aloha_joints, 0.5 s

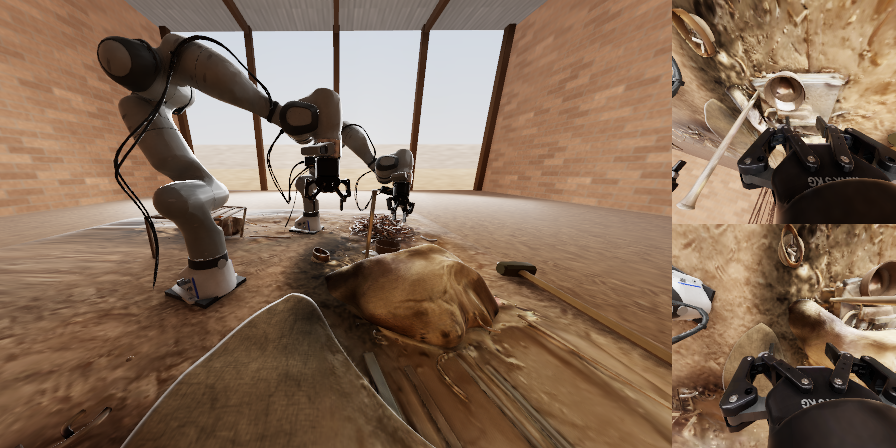R joints 23 -23 -1 -140 0 116 82, 388 -230 296, -1 -1 -100, 85 52 -1, 87. L joints -10 20 -9 -107 -32 133 60, 609 91 209, 2 -47 -88, 84 49 -24, 49. Camera 628 -797 426, -33 90 -27, 94 35 0
[-0.178, 0.354, -0.163, -1.868, -0.559, 2.319, 1.046, 0.56, 0.399, -0.400, -0.015, -2.441, -0.005, 2.032, 1.429, 0.99]

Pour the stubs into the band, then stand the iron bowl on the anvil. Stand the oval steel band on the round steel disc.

done
